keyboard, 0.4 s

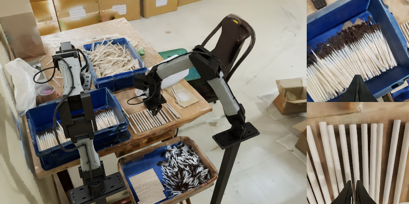R 2 949 974, -2 100 1, 91 1 42, 8. L -293 710 857, 0 91 40, 100 0 -1, 0. Camera 981, 0 67 74, 100 0 0

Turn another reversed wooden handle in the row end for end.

R> d3 f9 s1 k1 l1
